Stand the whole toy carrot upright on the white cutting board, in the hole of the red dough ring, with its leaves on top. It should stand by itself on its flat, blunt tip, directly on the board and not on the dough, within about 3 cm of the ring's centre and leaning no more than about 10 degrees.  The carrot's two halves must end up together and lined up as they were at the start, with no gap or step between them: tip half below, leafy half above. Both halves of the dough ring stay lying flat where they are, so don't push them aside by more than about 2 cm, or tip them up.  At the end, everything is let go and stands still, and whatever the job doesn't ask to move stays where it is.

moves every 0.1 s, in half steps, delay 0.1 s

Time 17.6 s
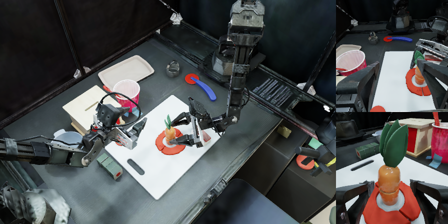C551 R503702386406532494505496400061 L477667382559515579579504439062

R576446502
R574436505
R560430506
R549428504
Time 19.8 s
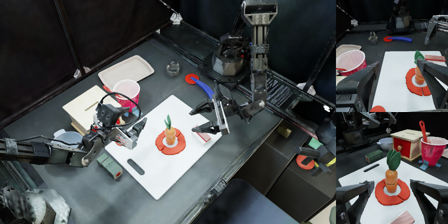C551 R519686387406532493506496400061 L477667382559515579579504439062

hold
hold
hold
hold
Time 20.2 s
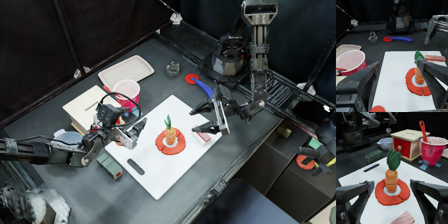C551 R519686387406532493506496400061 L477667382559515579579504439062

hold
hold
hold
hold
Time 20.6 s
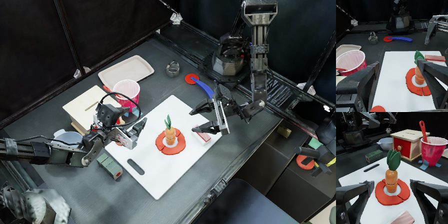C551 R519686387406532493506496400061 L477667382559515579579504439062

done
